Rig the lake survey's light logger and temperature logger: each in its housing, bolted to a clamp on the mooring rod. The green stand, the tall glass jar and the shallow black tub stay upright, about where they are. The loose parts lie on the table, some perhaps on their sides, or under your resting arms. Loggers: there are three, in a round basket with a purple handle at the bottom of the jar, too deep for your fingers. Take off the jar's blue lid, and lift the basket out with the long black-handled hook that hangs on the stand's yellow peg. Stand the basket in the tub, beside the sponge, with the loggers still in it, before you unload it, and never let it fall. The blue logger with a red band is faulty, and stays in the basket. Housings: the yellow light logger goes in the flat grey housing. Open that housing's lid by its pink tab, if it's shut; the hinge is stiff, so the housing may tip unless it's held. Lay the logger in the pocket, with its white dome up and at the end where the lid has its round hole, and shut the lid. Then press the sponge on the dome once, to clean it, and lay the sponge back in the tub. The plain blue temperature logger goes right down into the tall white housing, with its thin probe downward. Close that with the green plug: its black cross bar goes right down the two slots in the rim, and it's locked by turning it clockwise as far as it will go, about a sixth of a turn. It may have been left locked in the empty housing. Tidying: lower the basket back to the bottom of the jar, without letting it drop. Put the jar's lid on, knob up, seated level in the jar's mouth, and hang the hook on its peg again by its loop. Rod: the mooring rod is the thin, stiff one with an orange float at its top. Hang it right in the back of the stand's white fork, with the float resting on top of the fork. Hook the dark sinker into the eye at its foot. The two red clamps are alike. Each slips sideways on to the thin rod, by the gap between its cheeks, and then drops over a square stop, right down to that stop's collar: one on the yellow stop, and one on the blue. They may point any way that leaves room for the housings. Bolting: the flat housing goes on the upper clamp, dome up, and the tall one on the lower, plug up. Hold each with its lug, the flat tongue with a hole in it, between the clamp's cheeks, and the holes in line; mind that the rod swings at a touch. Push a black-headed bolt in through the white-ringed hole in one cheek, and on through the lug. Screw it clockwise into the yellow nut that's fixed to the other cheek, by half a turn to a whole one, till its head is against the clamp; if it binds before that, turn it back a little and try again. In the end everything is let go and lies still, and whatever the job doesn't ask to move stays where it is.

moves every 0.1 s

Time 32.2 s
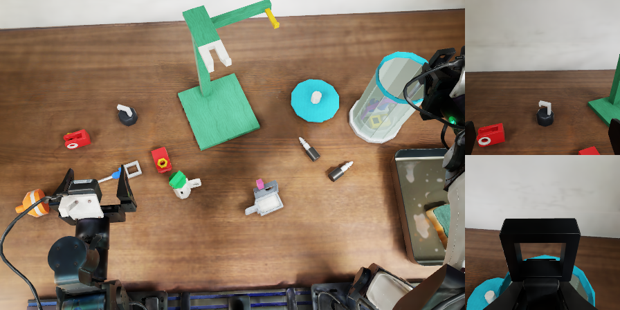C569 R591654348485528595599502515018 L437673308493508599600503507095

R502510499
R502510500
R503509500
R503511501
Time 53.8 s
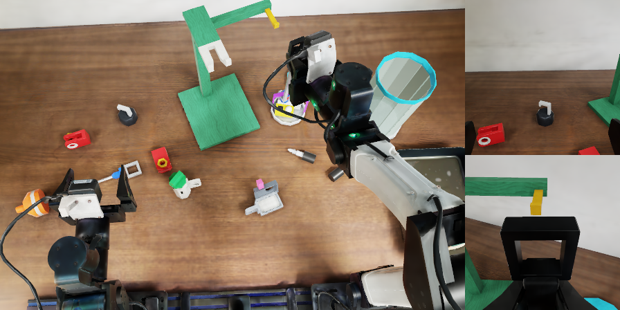C569 R530665366461524589592500540018 L437673308493508599600503507095

R487517520497504499490
R490516516497504499490
R496516510496504499490
R499515509496504499490
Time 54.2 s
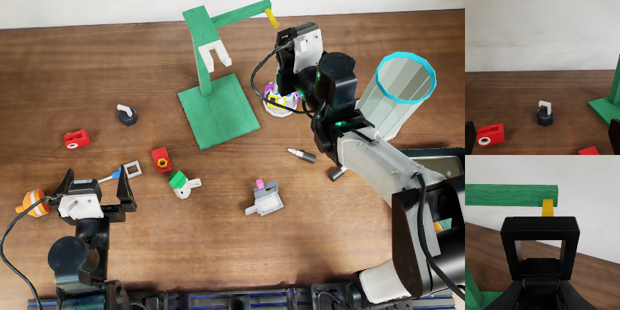C569 R526666371461523589592500540018 L437673308493508599600503507095

R500515510496504499490
R500515510496504499490
R501515509496504498490
R501515508496504498490
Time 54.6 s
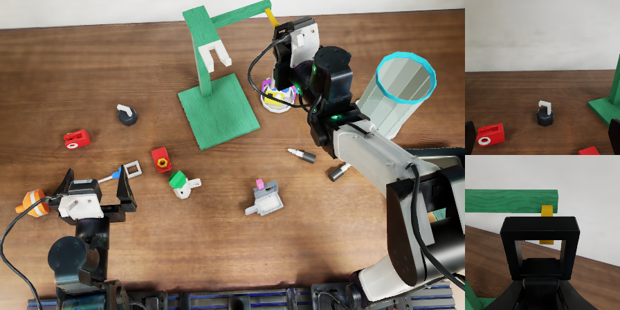C569 R524666374461523589592501540018 L437673308493508599600503507095

R501514508496504498490
R501515508496503498490
R502515505496503498490
R502515503496503498490
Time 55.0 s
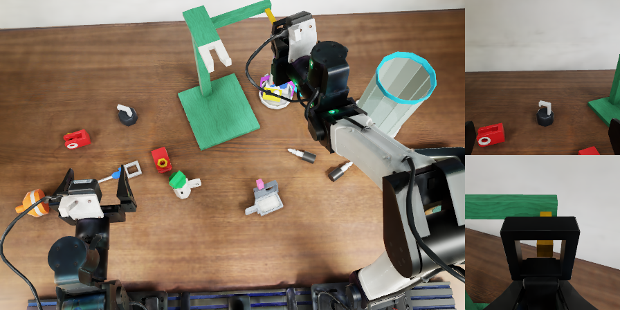C569 R524666376462523589592501539018 L437673308493508599600503507095

R503515501496503498490
R503515500496503498490
R503515500496503498490
R503515500496503498490
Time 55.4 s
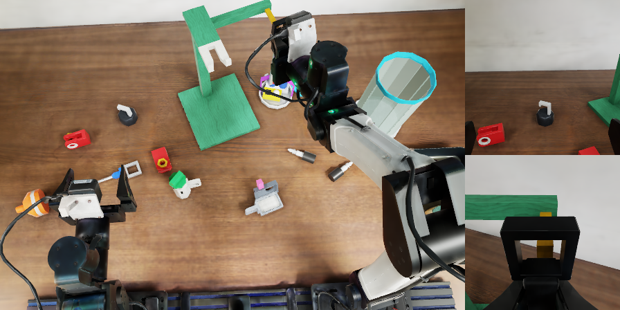C569 R524666377462523590592500539018 L437673308493508599600503507095

R503515500496503498490
R503513499497502498490
R502509499
R502506499
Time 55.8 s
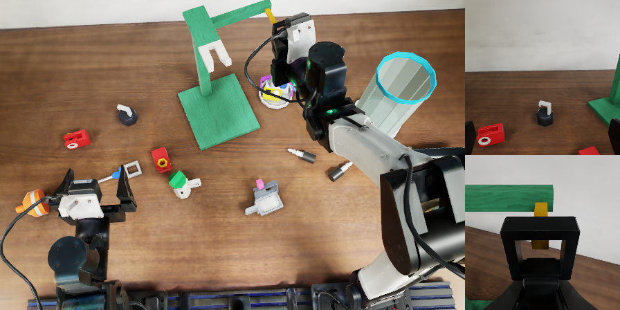C569 R524668377464525590593500537018 L437673308493508599600503507095

R501506498
R500506498
R500506498
R500506498
R500505498
R500505498
R500504498
